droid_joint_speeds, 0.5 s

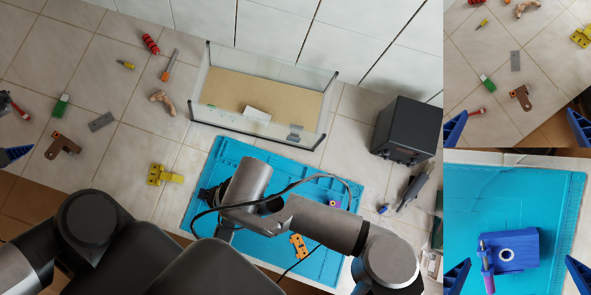R joints -96 -26 82 -108 96 -72 -8, 226 78 74, -7 10 -99, -39 91 12, 97. L joints 111 32 93 -119 -32 -70 -12, 52 491 340, 48 1 -88, -32 -93 -19, 102. Camera 127 12 1055, 21 17 -96, 64 -77 0

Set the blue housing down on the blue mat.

[-0.08, 0.02, 0.09, 0.01, 0.00, 0.03, -0.01, 0.06, 0.00, 0.00, 0.00, 0.00, 0.00, 0.00, 0.00, 0.00]
